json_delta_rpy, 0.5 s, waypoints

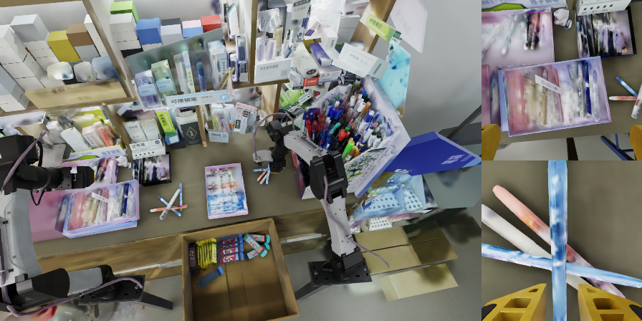R 442 -218 37, 2 16 -99, 100 2 2, 21. L 273 446 325, 50 1 -87, 1 -100 0, 94. Camera -144 -43 997, 55 -3 -83, -7 -100 -1

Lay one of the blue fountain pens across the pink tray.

{"right": {"position": {"x": -4.1, "y": -1.7, "z": -3.1}, "rotation": {"roll": -0.3, "pitch": 0.7, "yaw": -0.1}, "grip": 0.21}, "left": {"position": {"x": 0.0, "y": 0.0, "z": 0.1}}}
